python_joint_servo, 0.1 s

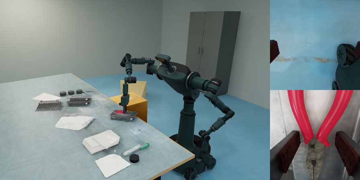R joints 54 90 141 70 110 -48 -72, 747 -120 37, 12 11 -99, -70 -70 -17, 40. L joints -82 -91 105 -104 19 45 -22, 306 402 -404, 12 0 -99, 3 -100 1, 86. Base. Camera 1586 1260 826, -53 -77 -34, -82 57 0
right.servo_j([0.936, 1.575, 2.466, 1.226, 1.915, -0.846, -1.255])
right.gripper.move(0.040)
left.servo_j([-1.431, -1.582, 1.834, -1.815, 0.325, 0.794, -0.379])
left.gripper.move(0.086)
base.move(0.000, 0.000, 0.000)

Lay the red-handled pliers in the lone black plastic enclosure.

right.gripper.move(0.054)
base.move(0.000, 0.000, 0.001)
